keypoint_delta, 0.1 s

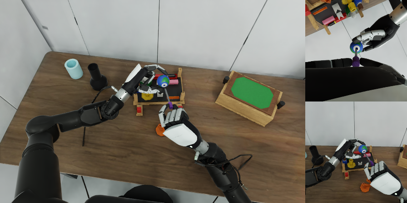R 65 627 331, -20 22 95, -88 -47 -7, 13, tips -53 137 168, -50 167 163, -39 119 98, -57 126 97, -77 128 95. L 43 652 447, 96 3 -27, 24 -56 80, 44, tips 58 122 172, 54 187 164, 41 124 102, 57 127 101, 77 129 98. Camera 846, 0 88 48, 100 0 0

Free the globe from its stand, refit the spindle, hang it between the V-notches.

R490503503500490502523503505t500500500i500500500 L500500500489525465511475535t500500500i500500500
